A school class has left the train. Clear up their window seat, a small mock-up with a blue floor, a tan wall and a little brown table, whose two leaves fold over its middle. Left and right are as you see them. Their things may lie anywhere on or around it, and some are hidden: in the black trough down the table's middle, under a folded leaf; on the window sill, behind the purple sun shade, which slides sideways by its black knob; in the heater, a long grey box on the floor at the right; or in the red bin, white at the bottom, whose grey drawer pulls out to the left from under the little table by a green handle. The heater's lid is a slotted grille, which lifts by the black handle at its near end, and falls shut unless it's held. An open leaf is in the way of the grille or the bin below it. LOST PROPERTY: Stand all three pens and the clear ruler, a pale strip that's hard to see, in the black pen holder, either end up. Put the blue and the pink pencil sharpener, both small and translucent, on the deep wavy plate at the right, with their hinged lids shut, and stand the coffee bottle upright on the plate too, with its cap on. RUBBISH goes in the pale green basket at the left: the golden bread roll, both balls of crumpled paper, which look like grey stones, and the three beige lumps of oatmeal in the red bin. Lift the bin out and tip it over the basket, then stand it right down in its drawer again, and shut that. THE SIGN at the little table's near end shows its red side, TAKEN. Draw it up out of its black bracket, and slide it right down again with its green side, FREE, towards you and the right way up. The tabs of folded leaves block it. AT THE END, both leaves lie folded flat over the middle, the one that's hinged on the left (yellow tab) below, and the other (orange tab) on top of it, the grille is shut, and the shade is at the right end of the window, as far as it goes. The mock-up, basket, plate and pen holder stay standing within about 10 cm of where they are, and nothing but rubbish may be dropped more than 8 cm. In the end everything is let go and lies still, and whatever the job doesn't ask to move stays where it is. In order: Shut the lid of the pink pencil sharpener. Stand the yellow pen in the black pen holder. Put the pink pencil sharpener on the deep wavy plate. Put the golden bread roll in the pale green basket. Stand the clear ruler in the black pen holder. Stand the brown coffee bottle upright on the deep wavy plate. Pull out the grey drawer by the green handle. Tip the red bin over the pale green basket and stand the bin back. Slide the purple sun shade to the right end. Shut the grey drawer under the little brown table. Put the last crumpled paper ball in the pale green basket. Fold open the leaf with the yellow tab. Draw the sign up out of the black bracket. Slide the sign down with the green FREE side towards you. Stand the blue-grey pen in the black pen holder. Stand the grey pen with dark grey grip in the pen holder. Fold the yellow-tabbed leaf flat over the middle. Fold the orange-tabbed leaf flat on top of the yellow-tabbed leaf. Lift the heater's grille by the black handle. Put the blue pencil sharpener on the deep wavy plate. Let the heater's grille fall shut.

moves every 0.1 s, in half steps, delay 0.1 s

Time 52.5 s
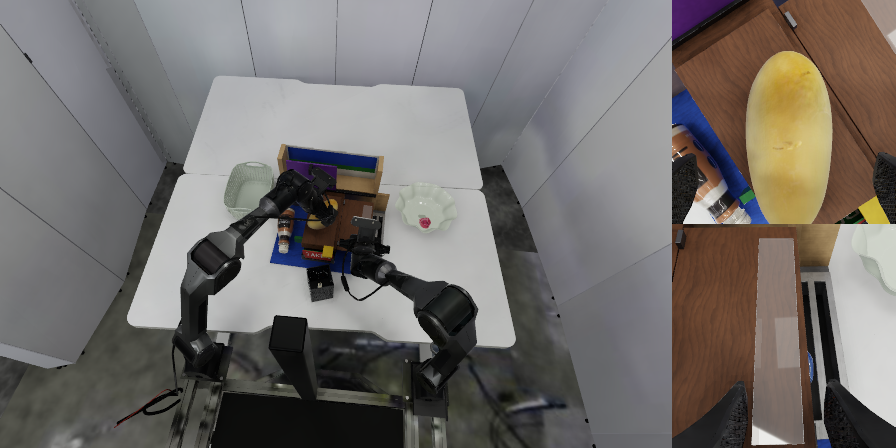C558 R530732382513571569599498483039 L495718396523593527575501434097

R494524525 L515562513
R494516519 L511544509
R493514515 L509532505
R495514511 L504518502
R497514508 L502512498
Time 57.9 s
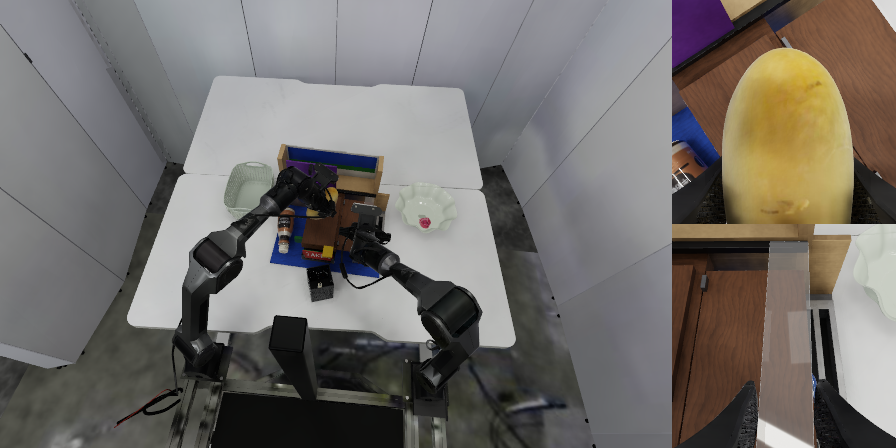C558 R529721386511572569599500485028 L498714398527592530574500433055

R500496500
hold
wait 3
L465506513498502504500
L434512524497502508500
R489492489494504517500 L384520543495504515500
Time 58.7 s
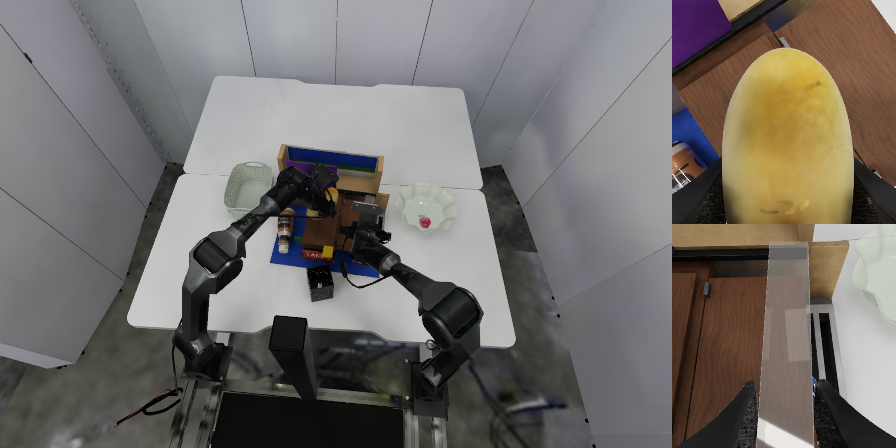C558 R529720386511571570599500484028 L497714398527592530573501432055

R480484476487510531500 L347530555492504517500
R466474457475518555500 L331536561492506519500
R454468444469522569500 L329538561494506517500
R450464439461526578500 L334538566500506516500
R447464435457530578500 L340542570501506514500
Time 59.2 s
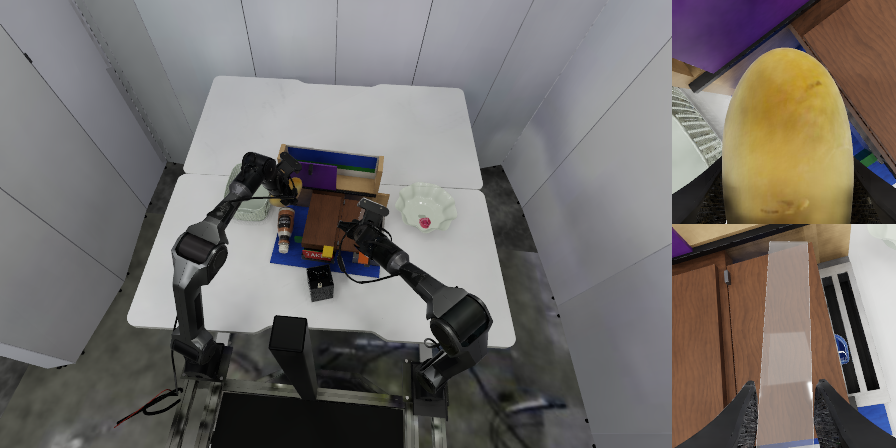C558 R524715379496580560591527470028 L466717411517594528571508430055

R445462435453532577500 L356552588507504513500
R447462435449532575500 L370560607513504511500
R447460435445532572500 L395570621521502508500
R447460435440532570500 L415580621523502506500
R447460435434532567500 L443596594518500502500
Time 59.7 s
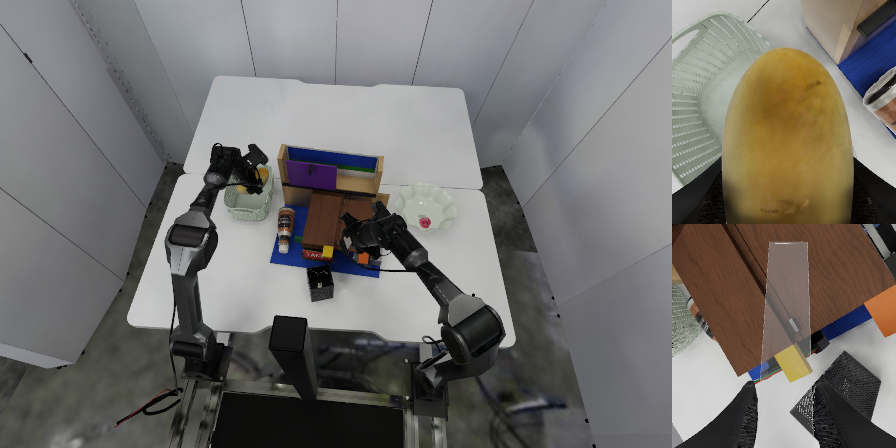C558 R515707367464586536559551437028 L438728430510593535568519429055

R448460437432532565500 L464606568512500501500
R448472441427530559500 L482600540508500499500
R449484447425526556500 L490596519
R454518458430522545500 L493574507
R459556470435516536500 L492554503
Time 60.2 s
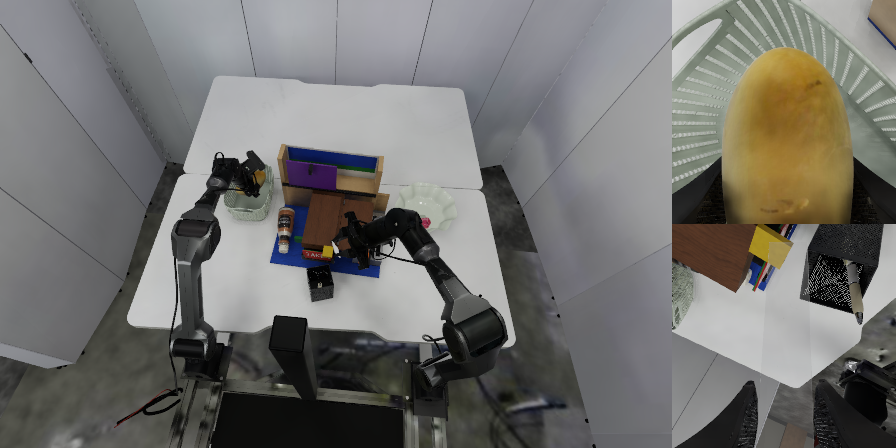C558 R506700356436576510523531408028 L433746441509591541567525430055

R470594483452510523500 L492532501500496498540
R479614494469506513500 L492522501498496498540
R486620503484504506500 L492518499498498498530
R491620511492504501500 L490518497498498500511
R493608511 L491490495498496498500
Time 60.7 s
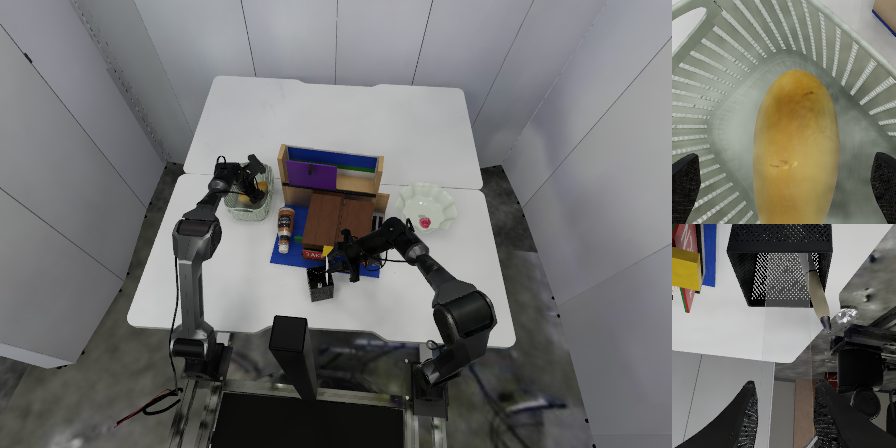C558 R501718351427568494515507401028 L433749441510590542567526430096

R493594509 L493464491498494498500
R494568505 L503432472495484494500
R496548504 L512404455495474490500
R498530502 L531412427494458484500
R498520502 L549438401490450479500
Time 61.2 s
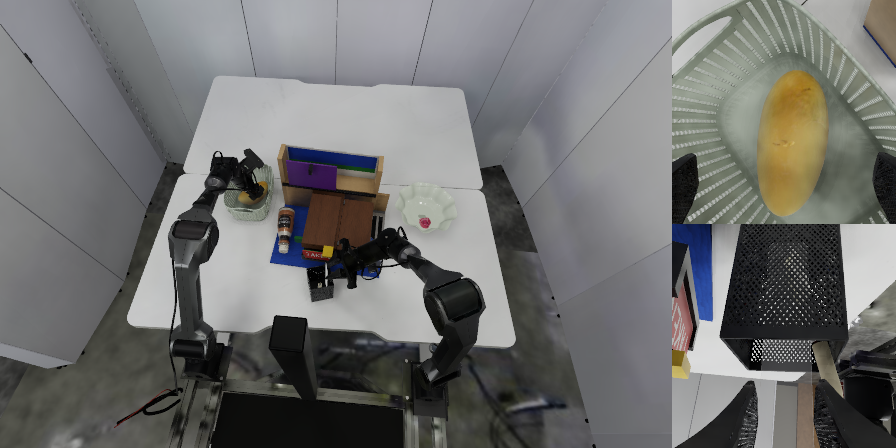C558 R501732353428569494514507401028 L434738437509590542574522436097

R498516500496504500516 L565476379488440475495
R498516500496504500516 L570496375489436473495
R498516498496502500510 L579518378493434471494
R500516498 L583532385497434468500
R514492499 L586554413499444466500
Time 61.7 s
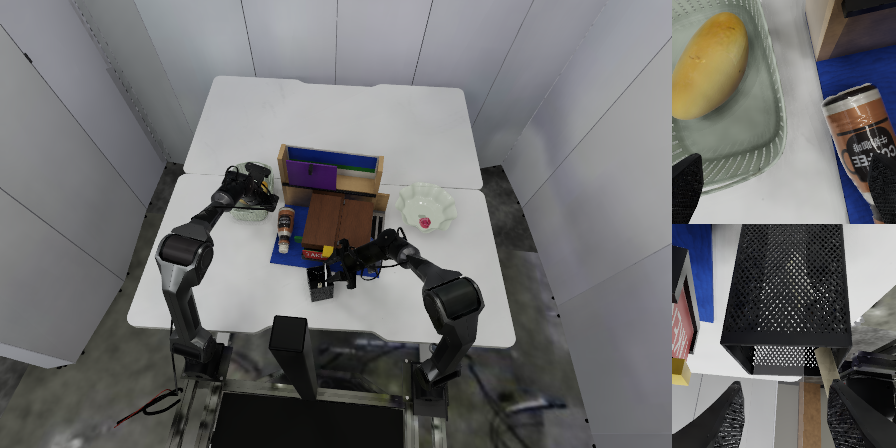C558 R501733353427568494514507401043 L448733412507592538596504471091

R528464501 L585568440501452466500
R536448500 L565560468503468474500
R538440498 L547548483504480482500
R524456498 L524530494503490492500
R514474497 L510522497
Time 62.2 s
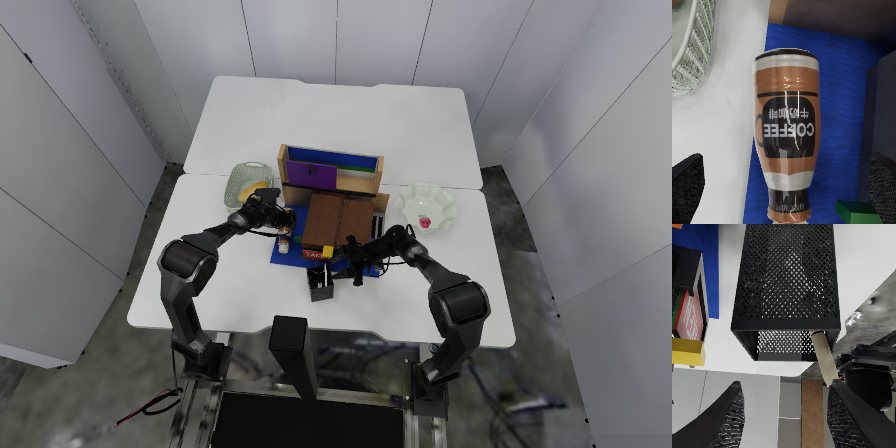C558 R505727354427568495512505401043 L462742402513590542599486497090

R506486495 L502514498
R504488498 L500512496
R504488498 L500514496
R504488498 L500514496
R502490498 L500512496
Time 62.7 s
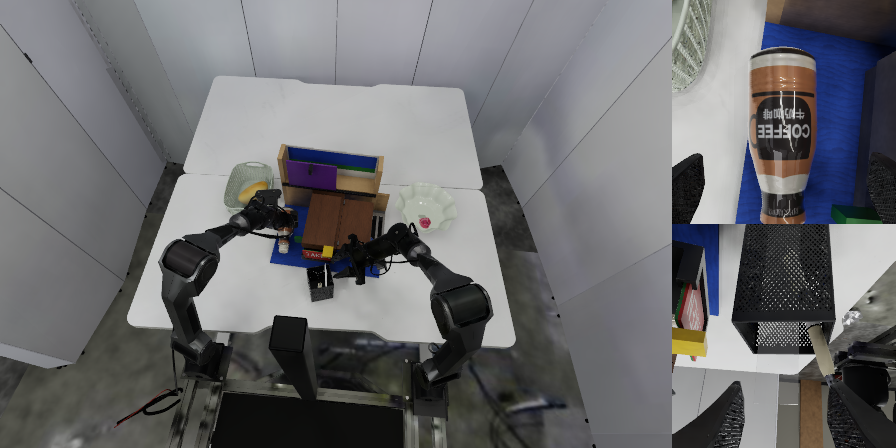C558 R506726353427568494513505401043 L463743402513589543599486499090

R500494500 L500506498
hold
hold
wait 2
L503518506
L505534514
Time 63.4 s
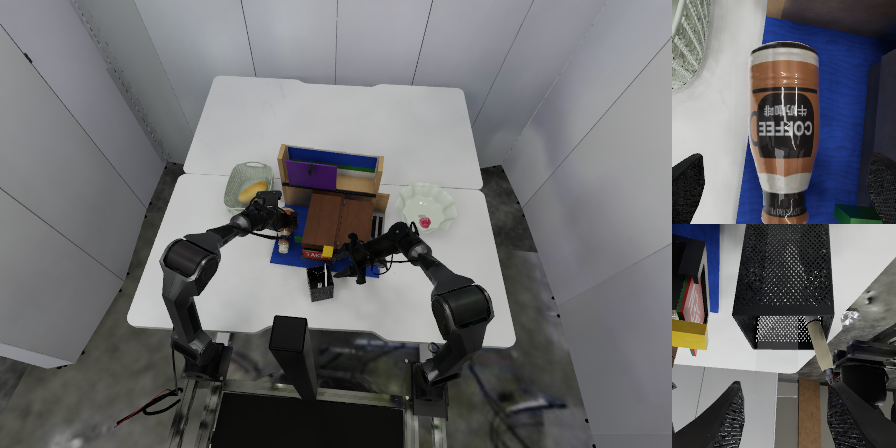C558 R506725353427568494514506401043 L463745402513590542599486499090

L508554521
L509564527
L509558531
L507548533
L505526530
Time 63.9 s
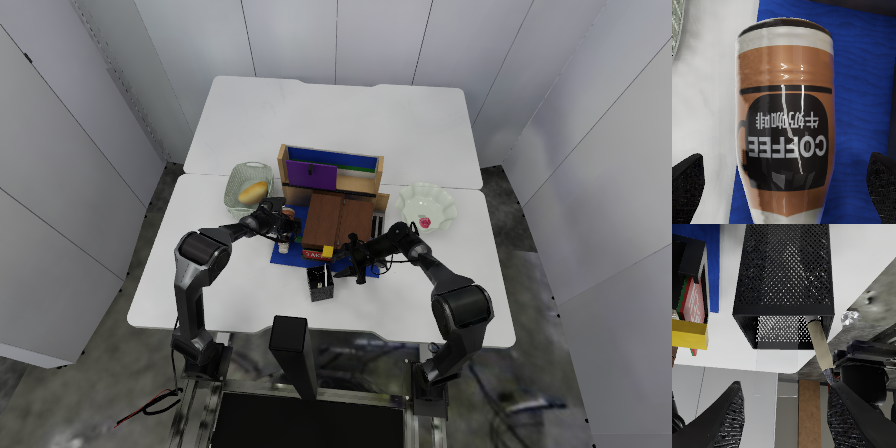C558 R506725353427568494514506401043 L465758404512591540599487498090

L503512526
L498500520
L496492518
L495490515502498498460
L495490515502498498460
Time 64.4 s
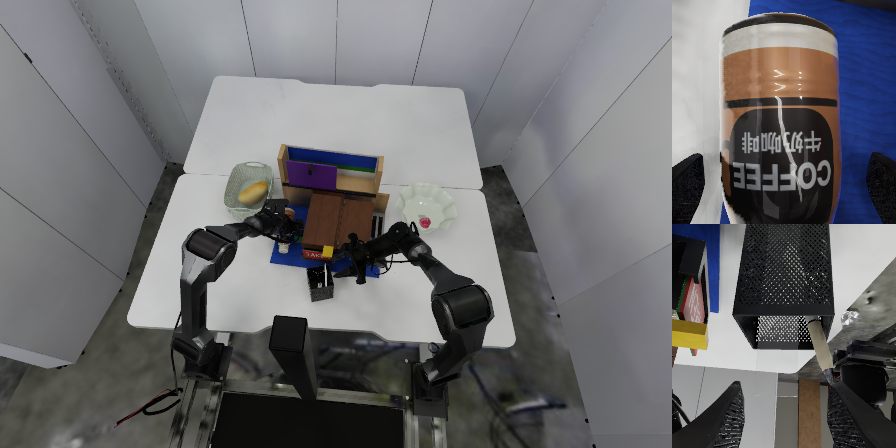C558 R506725353427568494514506401043 L466761406513590541599487497083

L497490512502498498460
L497492510502498498460
L497494508502498498460
L499494506502500500460
L498496504500500500460
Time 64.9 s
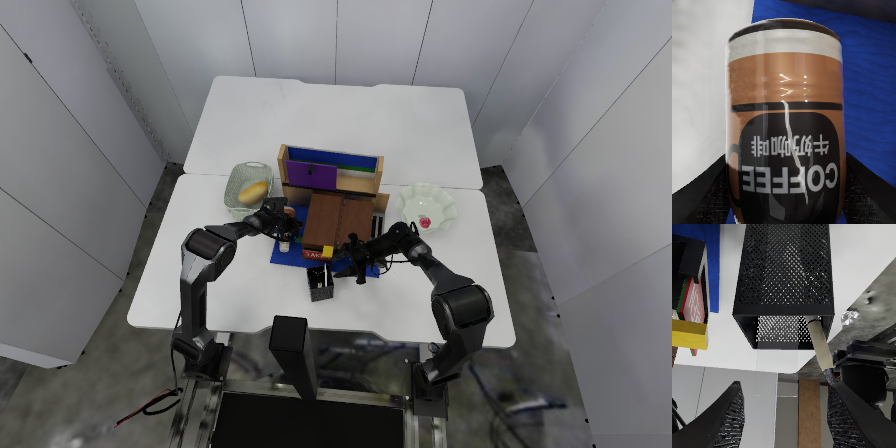C558 R506725353427568494514506401043 L465761407513590542599486498055

L500482502
L500470498
L498448496
L498428496
L500432498
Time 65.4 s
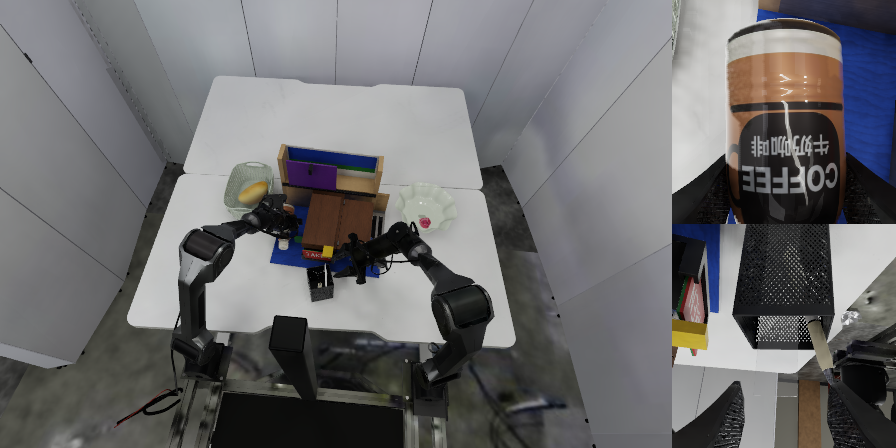C558 R506725353427568494514506401043 L465756408513590541599486498055

L500446496
L500470496
L500484496
L500490496
L500492498
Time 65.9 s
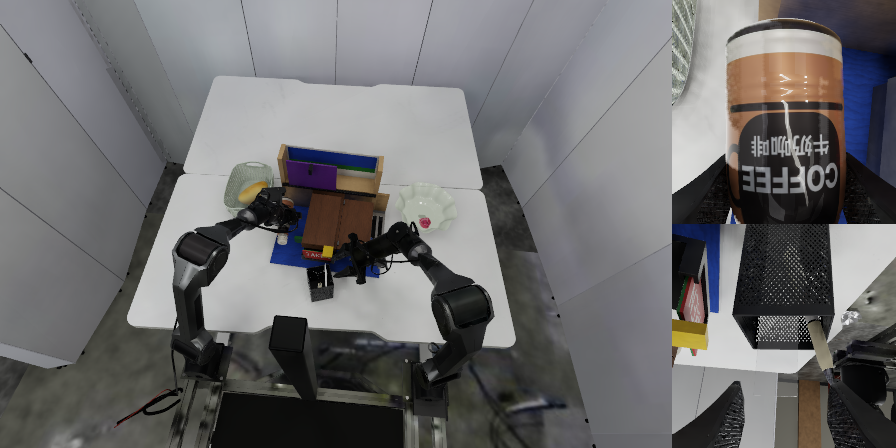C558 R506725353427568494514506401043 L465749408513590541599486498055

L502492498
L500492498
L502492498
L502496498
hold
hold
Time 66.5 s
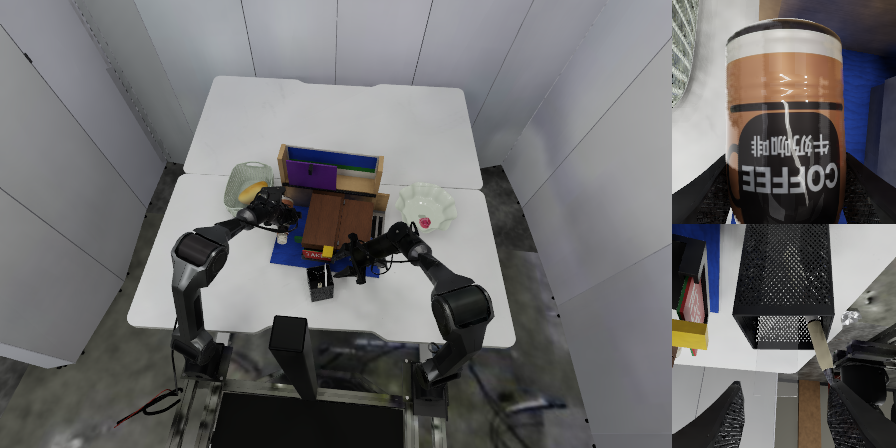C558 R506725353427568494514506401043 L465748408513590542599486498055

hold
L507476493493492487490
L515454488485482473490
L527424483473470454490
L534406481466460439490
L542406478459454434490
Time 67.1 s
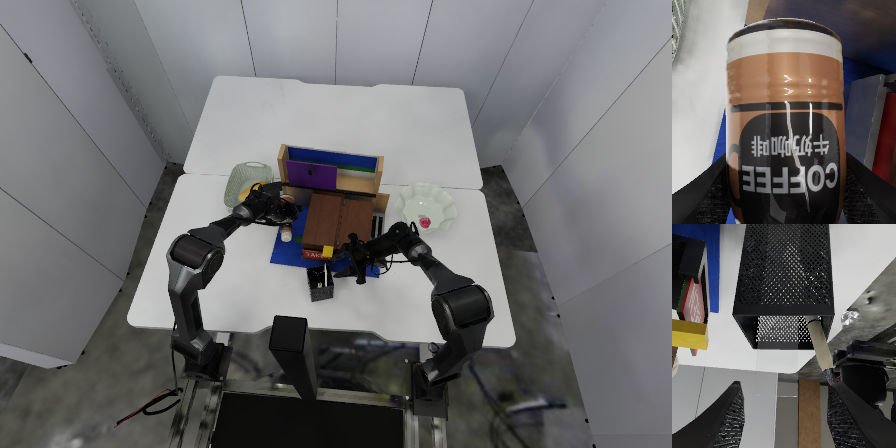C558 R506725353427568494514506401043 L469740406523591535595471511055

L548412477457454432490
L550420479453452432490
L554424481451450432490
L555428483447450435490
L557428484444452437490
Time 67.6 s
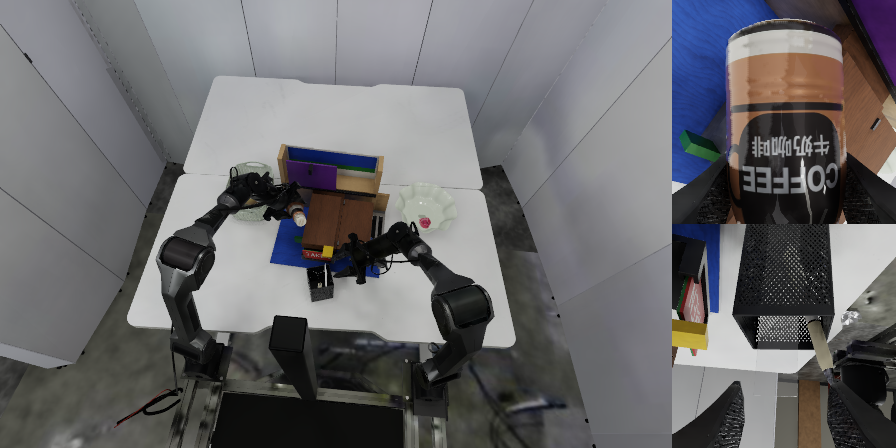C558 R506725353427568494514506401043 L479722402554581523564443552055

L557434486440456440490
L557440486436458442490
L557454488430462442490
L557464490424466445490
L556482493425474447490
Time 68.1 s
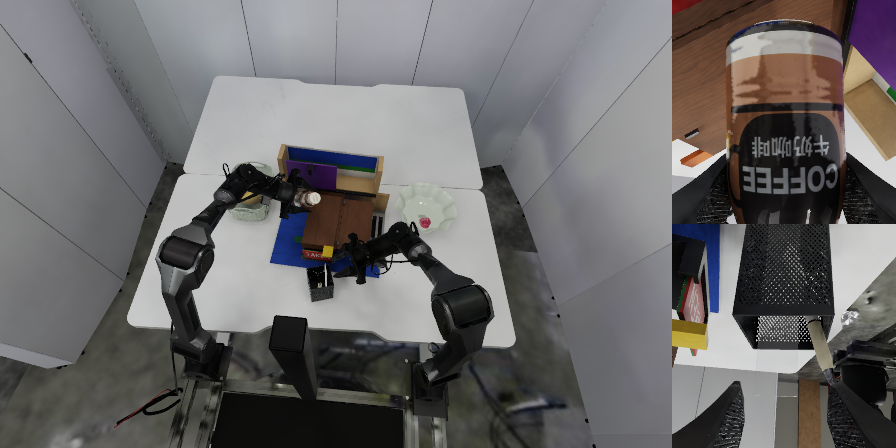C558 R506725353427568494514506401043 L491709400578562514520455587055

L554496493425478451490
L542520496440484462490
L530540499451488471490
L514552501468494483490
L506556499481498490490
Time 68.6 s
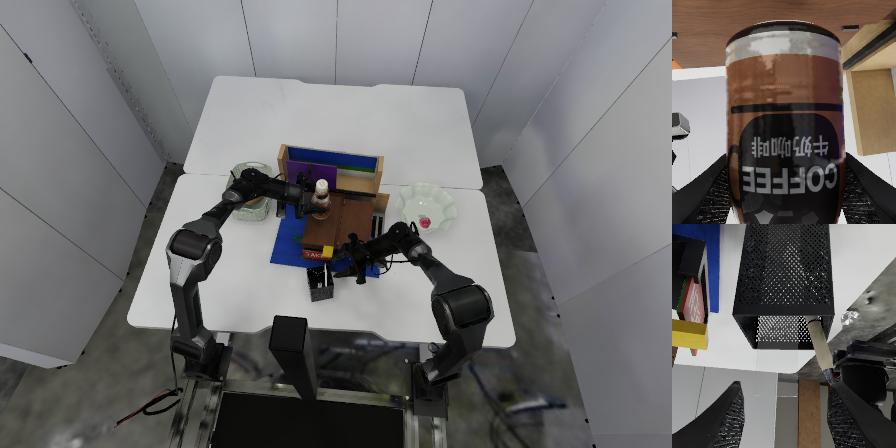C558 R506725353427568494514506401043 L500709399591542505499491600055

L500544500489500495490
L498532500494500497490
L498522500
L496516500
L496516500
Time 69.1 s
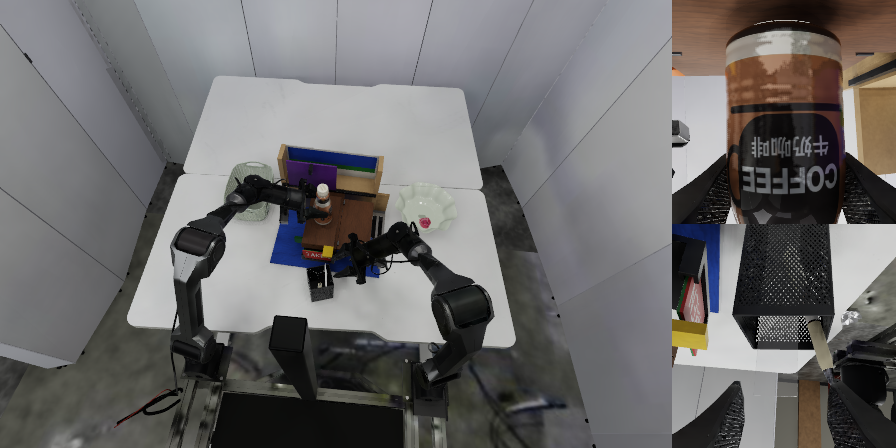C558 R506725353427568494514506401043 L501714399592539503499495600055

L496516500
R501486508513494491500 L496516500494498501525
R500472516527490483500 L496512500496498500525
R497456532547480471508 L498508500498500500521
R494448545561474462508 L498504502
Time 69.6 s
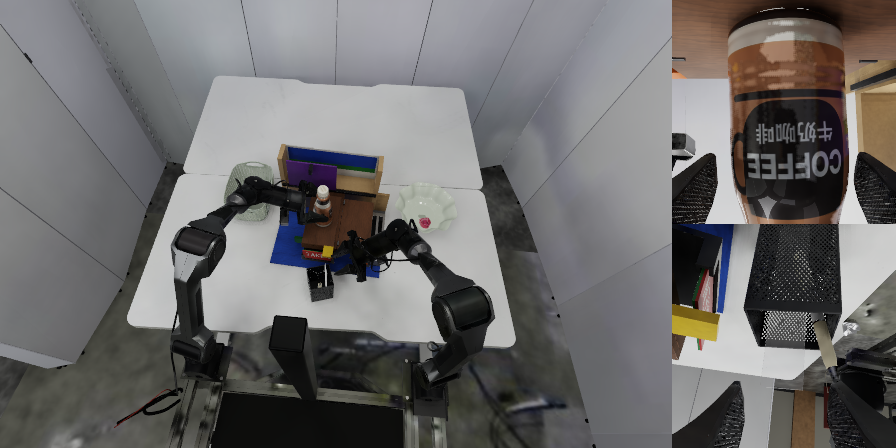C558 R507722355431572496519513403045 L501716398592539503498497600077

R491452555568468457519 L484494500
R490458559568466455515 L470484499
R486468562568464451521 L443470495
R482474564565462449514 L425460491504502502500
R482484566561462446522 L416472488507504511500
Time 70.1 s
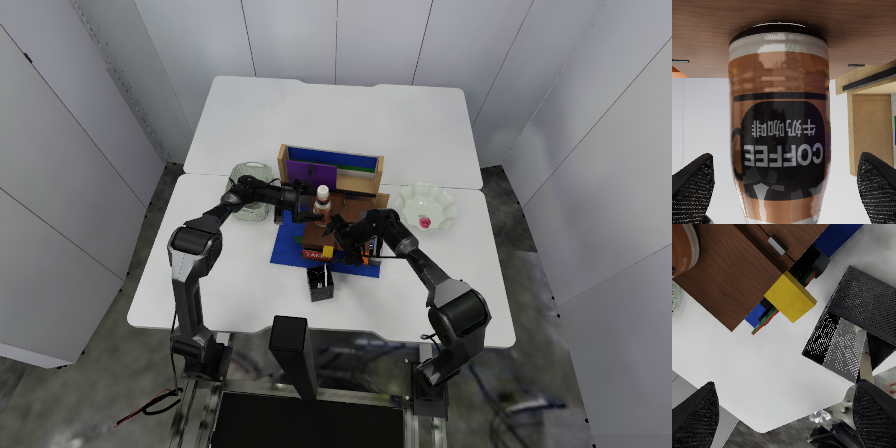C558 R504712364453587517550542425074 L495714399592539503497498600079

R482486568559462444516 L414490484510508519500
R480486566556462440513 L424534479510512539477
R482486564554460438506 L433570474509516555477
R484486562552462433500 L447606473505516572461
R484486560549462429500 L457624474502514580472
